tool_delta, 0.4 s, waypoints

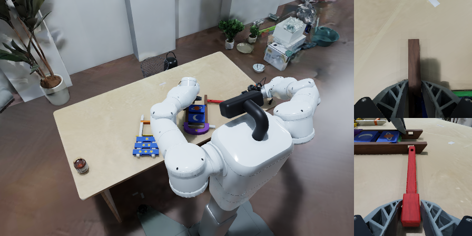R 352 1078 976, -85 53 7, 8 1 100, 22. L 64 1073 969, 3 89 46, 100 0 -8, 16. Camera 1099, 0 78 62, 100 0 0

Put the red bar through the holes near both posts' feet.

R499500498500500500478 L500502500499500500484
